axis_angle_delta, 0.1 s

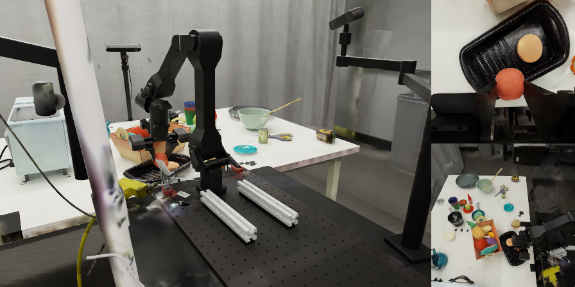R 275 41 79, 19 -1 -98, -4 -100 0, 34. Camera -684 375 477, 82 -47 -33, -50 -87 -1

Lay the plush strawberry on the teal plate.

position: 2.2 -1.5 0.7; rotation: -0.24 0.29 0.93 1.7; gripper: 2.4
